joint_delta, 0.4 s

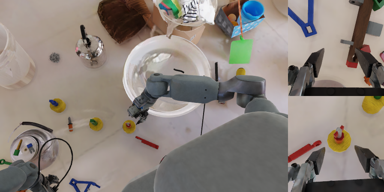R joints -29 59 -39 85 -5 -22 -55, 333 23 127, -12 48 -87, 97 24 -1, 59. L joints -27 -32 139 -84 35 -20 16, 203 524 94, -21 10 -97, -33 93 17, 59. Camera 110 68 1198, 28 -14 -95, -44 -90 0

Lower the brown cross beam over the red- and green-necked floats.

R500500500500500500500501 L630519420652703338303502
